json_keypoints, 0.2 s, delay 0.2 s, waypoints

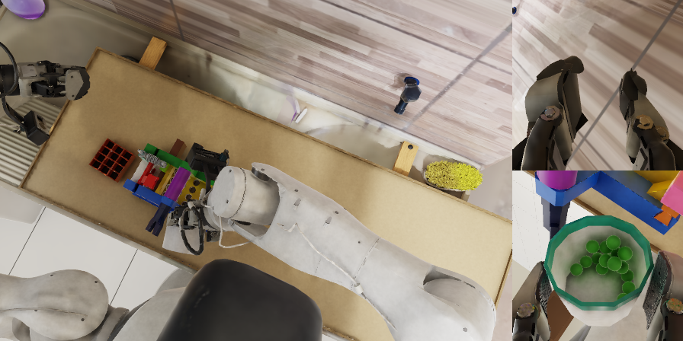R 215 155 155, -27 43 -86, 25 -83 -49, 77. L 388 461 208, 56 -72 -41, 49 69 -54, 27. Camera 189 1 1060, 19 8 -98, 40 -91 0
{"right": {"points": [247.2, 102.8, 258.7, 203.0, 195.1, 179.4, 227.0, 113.9, 131.3]}, "left": {"points": [320.9, 547.7, 257.7, 399.4, 477.7, 195.3, 376.4, 445.2, 220.7]}}

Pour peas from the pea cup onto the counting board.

{"right": {"points": [259.8, 104.7, 262.0, 221.3, 180.5, 172.8, 235.3, 133.4, 144.6]}, "left": {"points": [320.6, 546.5, 259.0, 399.2, 477.7, 195.3, 376.0, 444.3, 220.7]}}
